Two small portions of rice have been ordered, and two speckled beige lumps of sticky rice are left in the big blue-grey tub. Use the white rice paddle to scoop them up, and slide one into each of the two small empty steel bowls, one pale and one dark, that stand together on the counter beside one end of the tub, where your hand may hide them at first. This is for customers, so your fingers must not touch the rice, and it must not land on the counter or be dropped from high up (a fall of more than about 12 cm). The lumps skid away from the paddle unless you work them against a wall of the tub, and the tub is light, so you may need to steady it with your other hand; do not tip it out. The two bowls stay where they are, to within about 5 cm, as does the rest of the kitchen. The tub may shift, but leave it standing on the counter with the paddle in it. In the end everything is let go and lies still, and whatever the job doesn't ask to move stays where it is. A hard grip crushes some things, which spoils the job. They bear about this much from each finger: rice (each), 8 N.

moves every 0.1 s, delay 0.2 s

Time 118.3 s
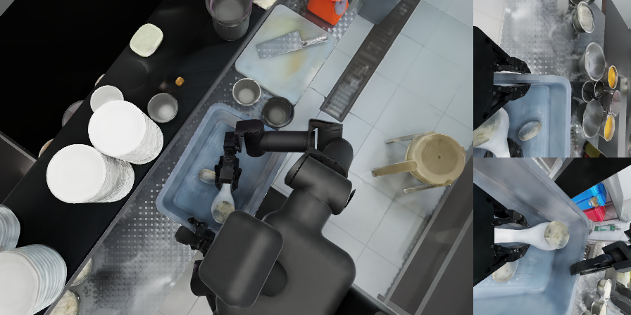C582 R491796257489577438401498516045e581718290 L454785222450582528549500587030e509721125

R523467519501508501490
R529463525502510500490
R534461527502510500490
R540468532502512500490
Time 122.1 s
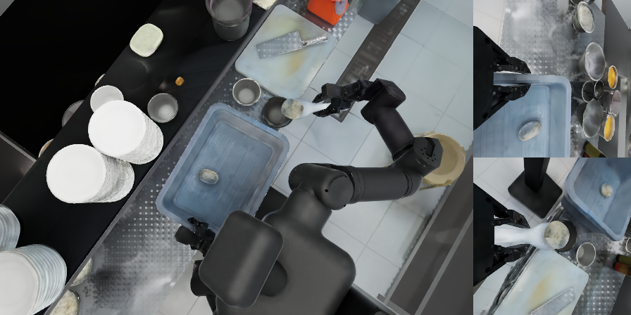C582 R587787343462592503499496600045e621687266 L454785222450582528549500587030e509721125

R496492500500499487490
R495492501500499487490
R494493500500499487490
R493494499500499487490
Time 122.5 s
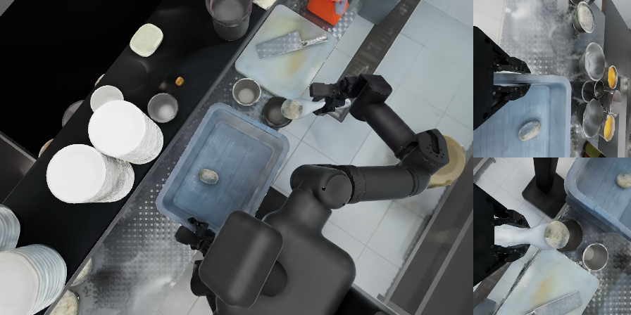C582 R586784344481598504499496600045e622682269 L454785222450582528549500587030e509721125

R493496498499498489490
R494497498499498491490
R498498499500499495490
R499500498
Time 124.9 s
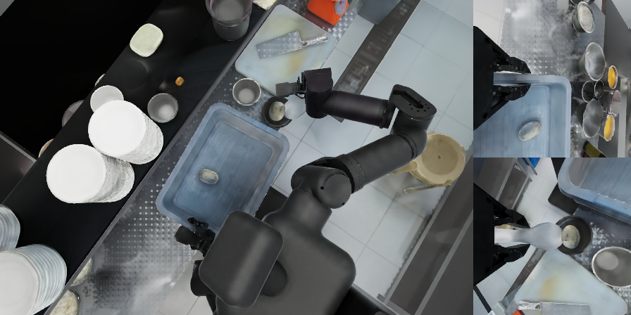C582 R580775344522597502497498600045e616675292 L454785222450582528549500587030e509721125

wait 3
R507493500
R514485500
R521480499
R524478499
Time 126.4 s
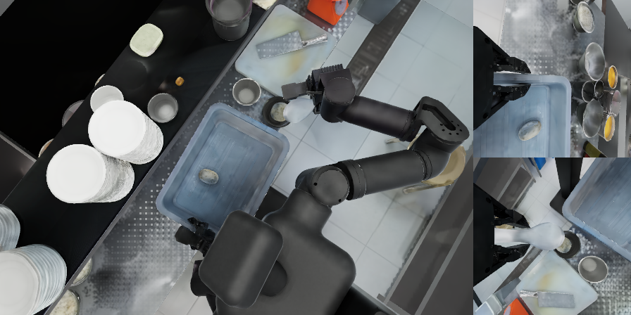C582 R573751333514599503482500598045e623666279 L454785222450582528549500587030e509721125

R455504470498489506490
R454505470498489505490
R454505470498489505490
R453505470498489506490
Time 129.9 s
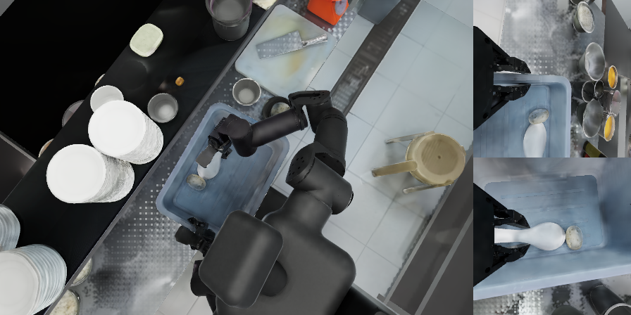C582 R481795294488598487420498560044e567708310 L454785222450582528549500587030e509721125

R486505471492503498490
R485504471492502499490
R486505470493502499490
R489504475494502499490
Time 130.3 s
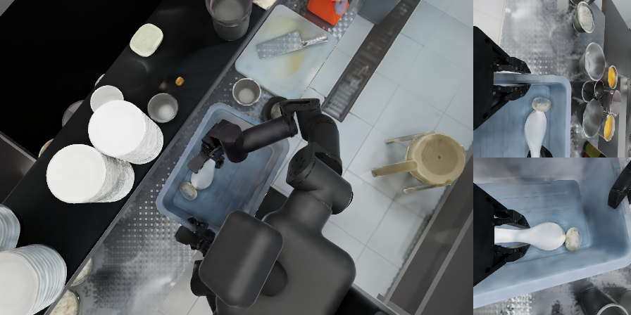C582 R475798283490597476422507562044e561714306 L454785222450582528549500587030e509721125

R491503479495501499490
R495502490497501499490
R497500496
hold
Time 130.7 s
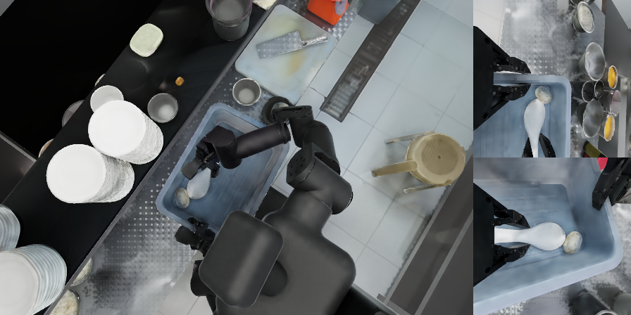C582 R472799275491595470424512563044e557717302 L454785222450582528549500587030e509721125

hold
hold
R500499491501500500490
R501498483502501500490
R500498477
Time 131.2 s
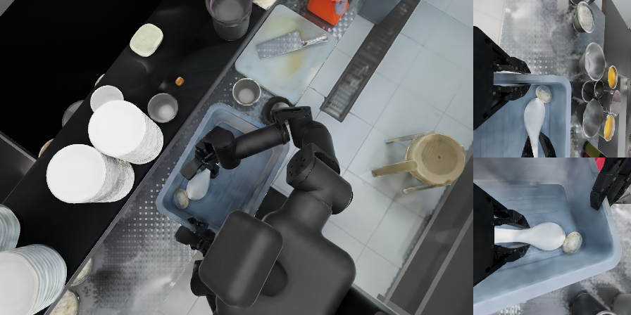C582 R472799274491595471424512564044e556718301 L454785222450582528549500587030e509721125

R499499479500499499490
R498499484
R495499483
R493499485
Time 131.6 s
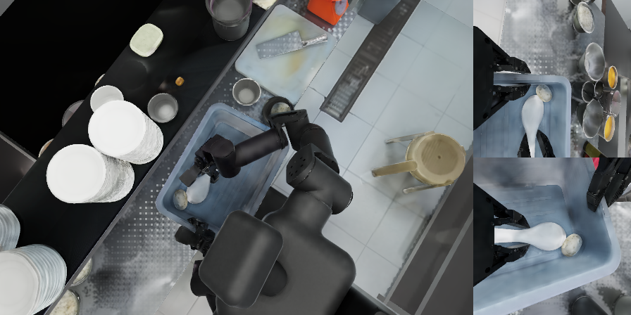C582 R472799269492596473425512565045e554720299 L454785222450582528549500587030e509721125

R493498484 L502500501
R495498487 L503500502
R494498487 L504500503
R492498486 L505500503
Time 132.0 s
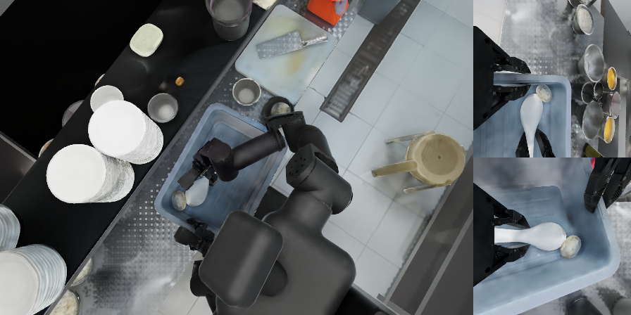C582 R470799267492596473425512565045e552720298 L453785221449582527548501588030e509721125

R491498485 L505500504
R490497485 L506500505
R491497487 L507500505
R493496488499498502490 L508500506502502498490
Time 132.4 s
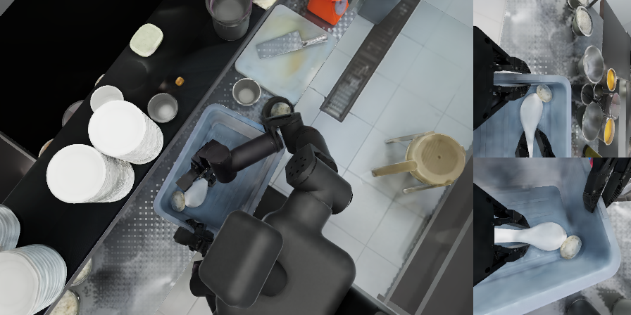C582 R469800266493596474426513566045e550721298 L452785221448581526548502588030e509721125

R494496489499498502490 L509500507502502498490
R495496489498498502490 L509500507502502498490
R496497492 L508500505
L502500501
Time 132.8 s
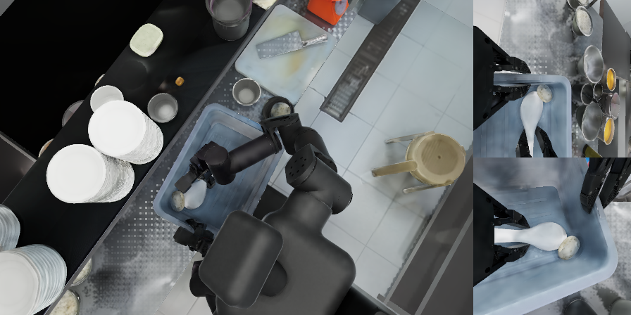C582 R467799262492596472424512564045e549721297 L453785222449582528549500587030e509721125

hold
hold
R497506499501505504490
R493511497502509507490
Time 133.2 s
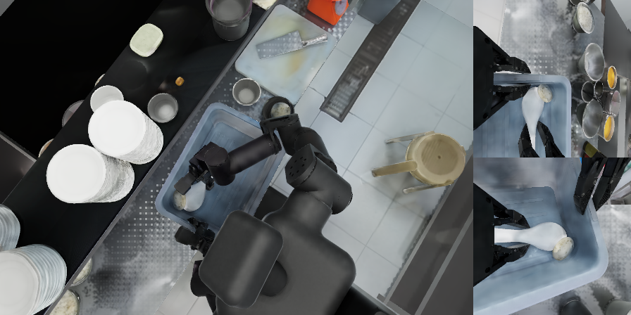C582 R467799262492596472424512564045e550722295 L454785222449582528549500587030e509721125

R494512495500508508490
R491510497499506511490
R492508500498504512490
R495507500497503511490
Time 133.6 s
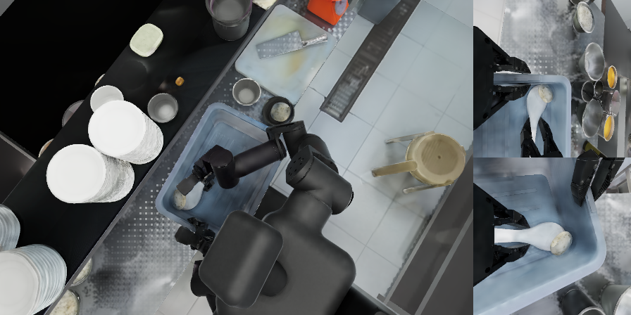C582 R462803263475594476431500572045e557725291 L454785222450582528549500587030e509721125

R506507503496502509490
R515507505495501507490
R520502507494500505490
R521497507494500505490
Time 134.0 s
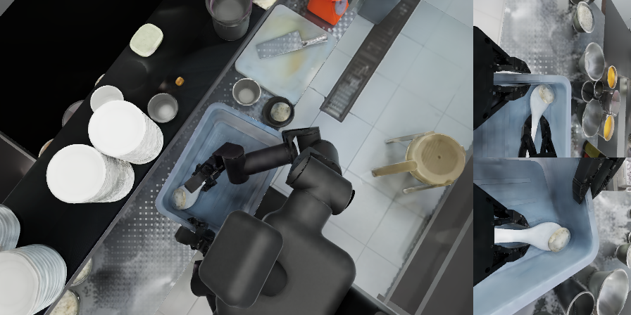C582 R462804263460587471433494574045e568725287 L454785222450582529549500587030e509721124

R519492507496501505490
R519489505496501504490
R517487504495500505490
R517487506496500505490
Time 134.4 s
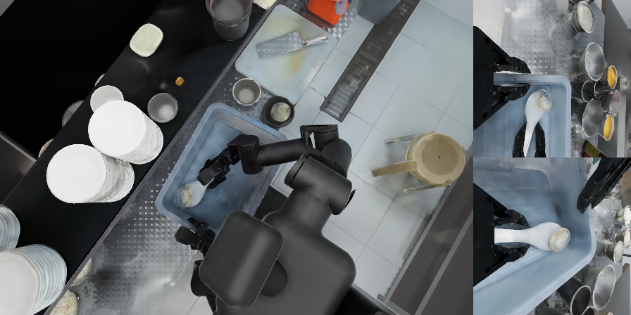C582 R469801264454581465433494574045e579720288 L454785222450582529549500587030e509721125

R512494504498500502490
R505499501
hold
hold
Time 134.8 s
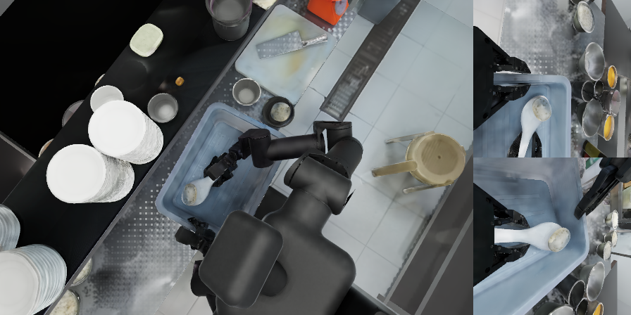C582 R473798266450578462434494575045e586716290 L454785222450582529549500587030e509721125

R507494507500501500490
R512488514500502500490
R520481526501504499490
R526475532501505499490
R530472538501505498490
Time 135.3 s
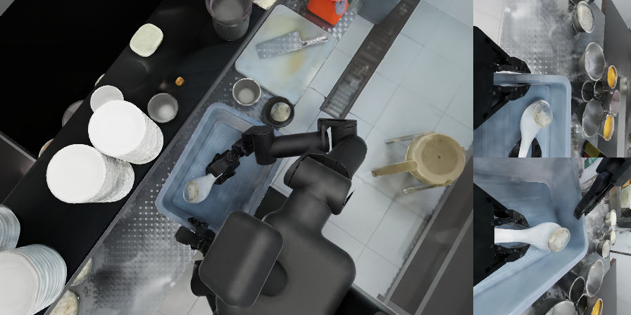C582 R477792271449578463436495577044e591711291 L454785222450582529549500587030e509721125

R532470539501506498490
R533470541502506498490
R534472540501506498490
R535478541501506498490
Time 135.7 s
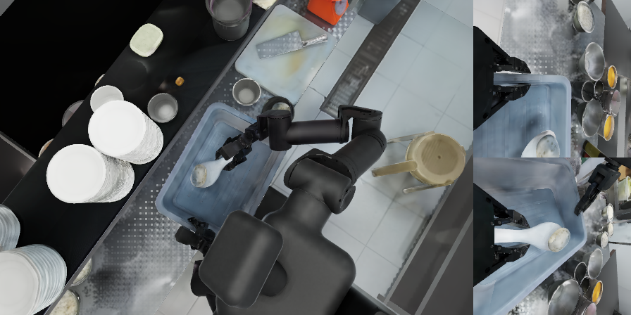C582 R489780287447579468443495582044e602699293 L454785222450582529549500587030e509721125

R536482543501507499490
R537489544500508499490
R538495546501508498490
R537499546501508499490
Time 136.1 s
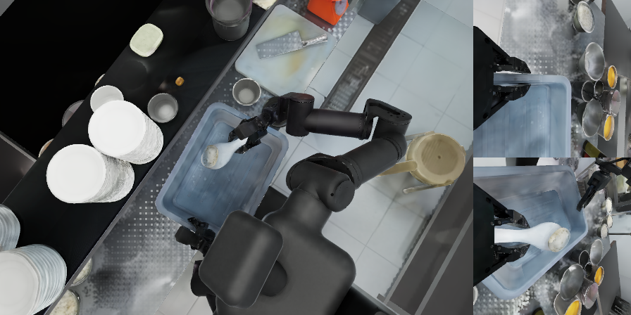C582 R503771303446579473450495586044e612690289 L454785222450582529549500587030e509721125

R536500546500508500490
R536502546500508499490
R535501546500508499490
R535502546500508500490
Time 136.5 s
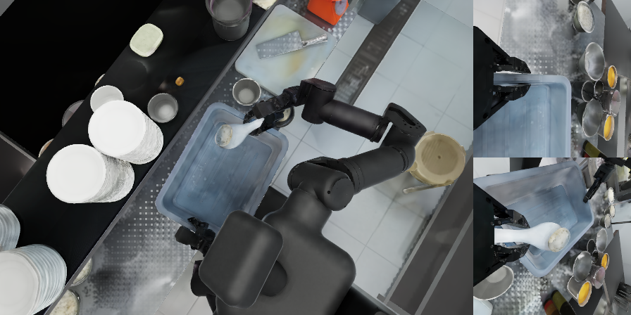C582 R517771321444580479459495591044e615688284 L454785222450582529549500587030e509721125

R535503546500508500490
R533506545500508499490
R532509545501508498490
R530514544501507497490
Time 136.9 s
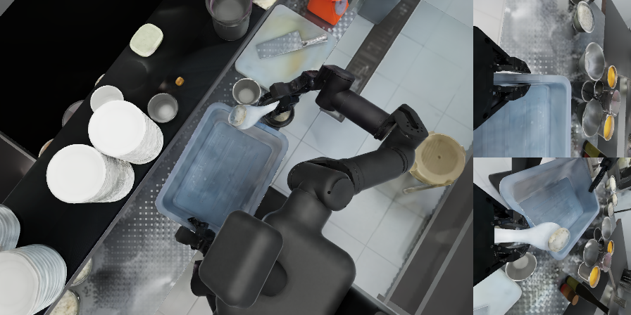C582 R532772339442580484468496595044e615688285 L454785222450582529549500587030e509721125

R529518542501507497490
R527522539501507496490
R527525537501506496490
R524524535501505496490
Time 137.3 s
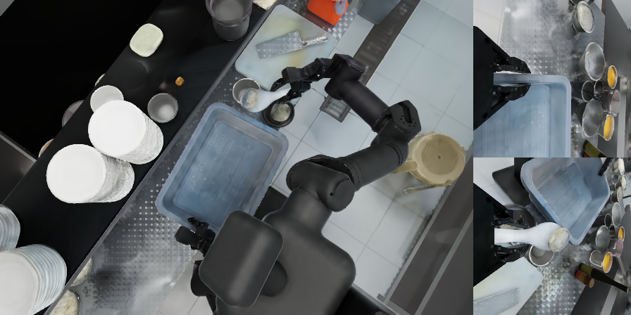C582 R545779356445583491478496597044e610691290 L454785222450582529549500587030e509721125

R522523532501505496490
R515516525500504497490
R510511518500503498490
R503505510
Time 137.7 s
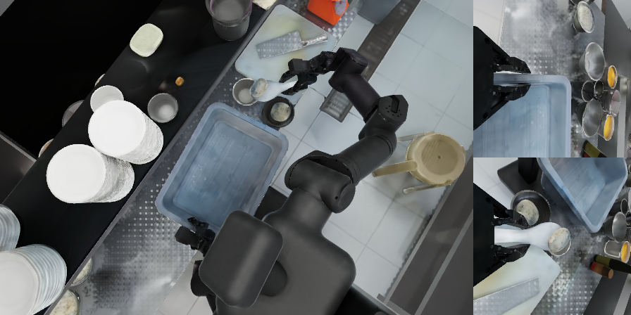C582 R554789368449586495484496599044e604693297 L454785222450582529549500587030e509721125

R500502503
hold
hold
hold
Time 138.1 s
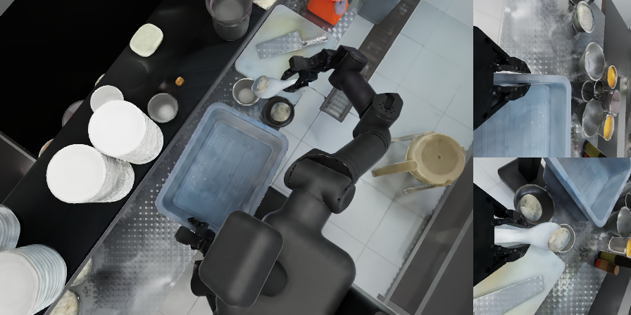C582 R555790370450586496485496599044e602694299 L454785222450582529549500587030e509721124

R500496501501500495490
R499493500501500491490
R497489499502499488490
R498489498502500486490
R495488497502499485490
R494488497502499485490
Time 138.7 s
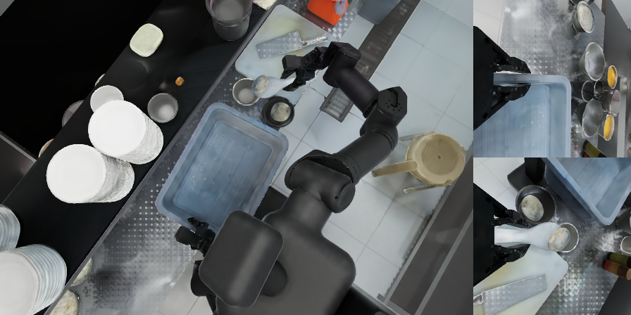C582 R555787371465594499486496599044e605688300 L454785222450582529549500587030e509721124

R492488497502499486490
R491489498502499486490
R490490498502499485490
R489491497502499485490
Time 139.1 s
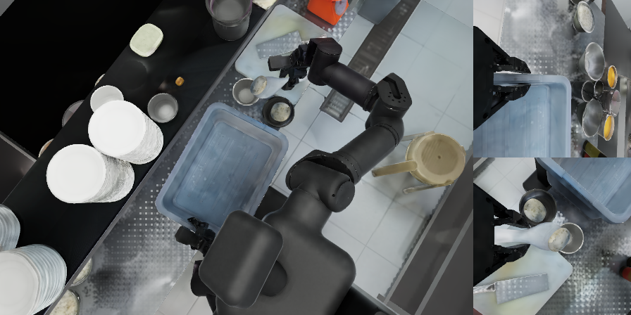C582 R552782370486599501485497599044e603681305 L454785222450582528549500587030e509721124

R487491498503498486490
R487491498503498486490
R488492498502499487490
R490492501502499489490
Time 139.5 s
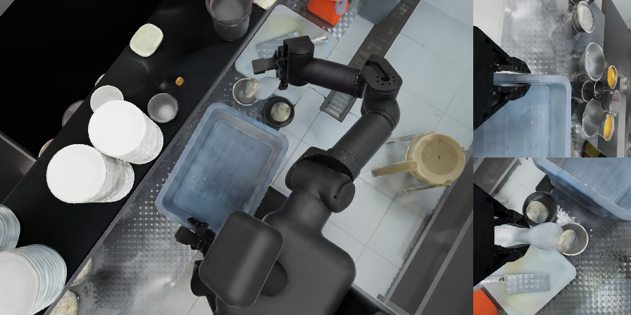C582 R548779368508600504484498599044e596675314 L454785222450582528549500587030e509721124

R496493505502500494490
R491497501
R496499500
hold
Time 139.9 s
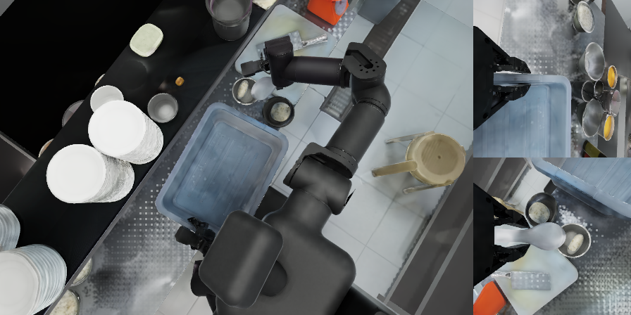C582 R546777369517598505483497599044e589671320 L454785222450582528549500587030e509721124

R500501498
R500501498
hold
hold
hold
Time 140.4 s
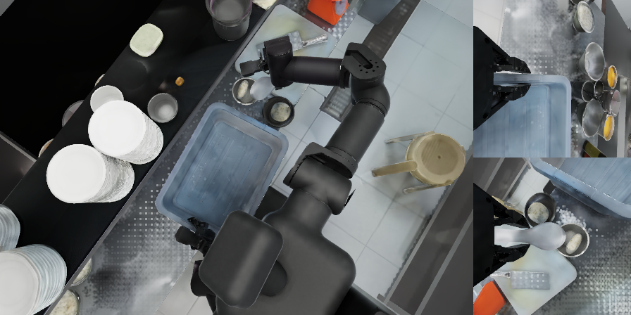C582 R546777369517598505483498599044e588669321 L454785222450582528549500587030e509721124

R508493501
R516486502
R525478509502498498490
R534474511502499496490
R522468502502500499490
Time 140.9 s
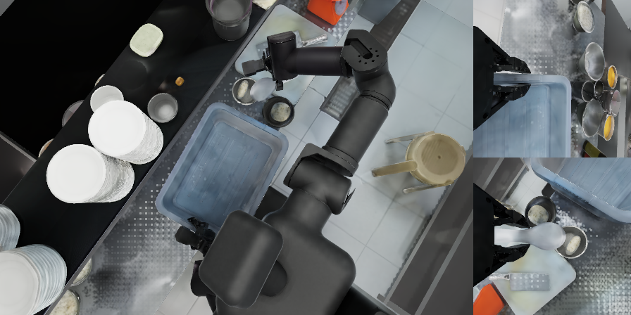C582 R549773367515599503483499599044e585654322 L454785222450582528549500587030e509721124

R508465490501500503490
R492465479500498506490
R481467471500498508490
R472480462499498510490
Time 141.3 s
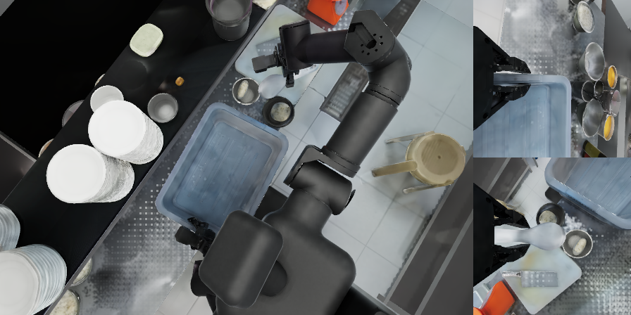C582 R554761363512599504483498599044e584635319 L454785222450582528549500587030e509721124

R470490460499498510490
R468501455498498510490
R467506456498498511490
R466510454497498511490
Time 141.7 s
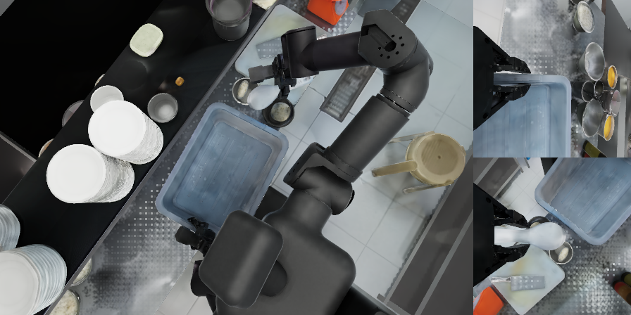C582 R541756346498600502481497598044e587627314 L454785222450582528549500587030e509721124

R466512453497498511490
R465513452498498511490
R465513451498498511490
R464517450497498511490
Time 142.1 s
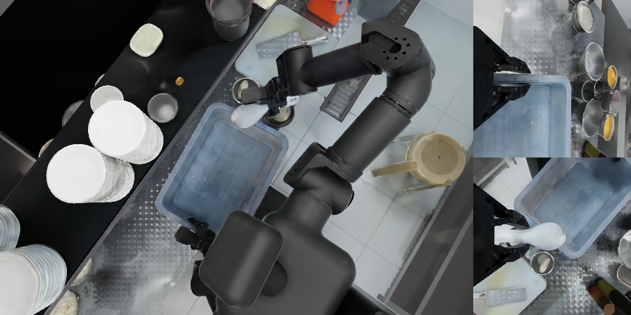C582 R527761328482598500479496598044e589631315 L454785222450582528549500587030e509721124

R464521451496498510490
R467530452496498510490
R468537455497499510490
R472545456496499508490
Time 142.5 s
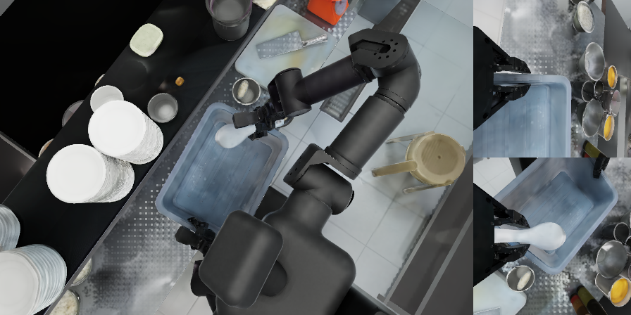C582 R511769310466594497476495597044e589646318 L454785222450582528549500587030e509721124

R475549460497499507490
R477548465497500506490
R479547466497500506490
R485541476498500504490
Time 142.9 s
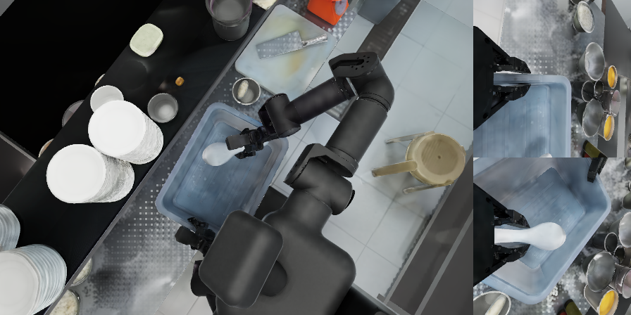C582 R499788294455589493475495597044e589672319 L454785222450582528549500587030e509721124

R493536483498501502490
R497528494
R501523496
R501512499
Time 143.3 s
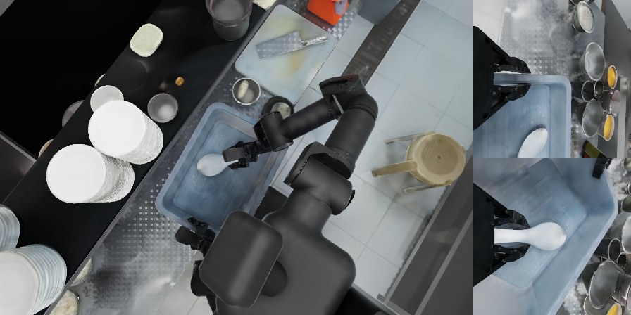C582 R494802288451587492475495597044e588689314 L454785222450582528549500587030e509721124

R502504499
hold
hold
hold
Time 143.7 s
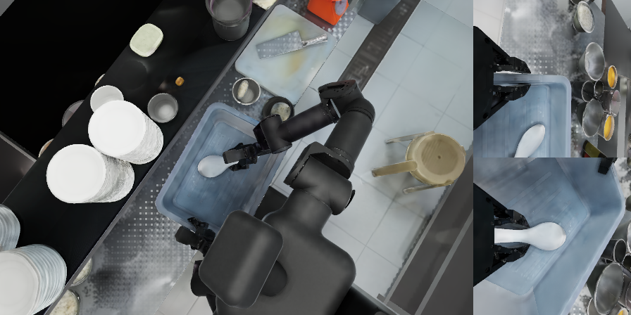C582 R494805287451587492475495597044e587692313 L454785222450582528549500587030e509721124

hold
R501501501500500500524 L500500500500500500534
R500500501500500500524 L500500500500500500534
R500500500500500500521 L500499500500500500530
R500500500500500500509 L499498501500500500513
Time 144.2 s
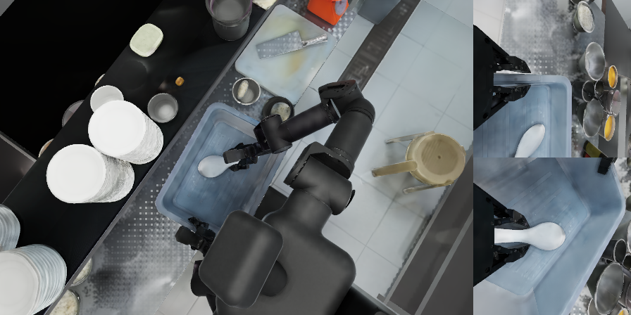C582 R494805287451587492475495597059e587692313 L454786222450582528549500587051e509721124

L499498502
L499498502
L500498501
hold
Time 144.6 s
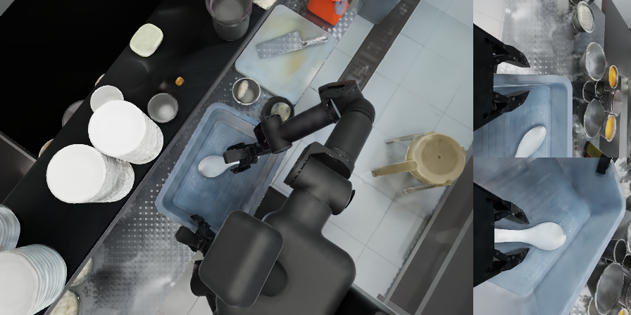C582 R494805287451587492475495597067e587692313 L454786222450582528549501587063e509721125

R502490500 L500492500
R504481501 L500485500
R505467502 L499474500
R506458502 L499468499
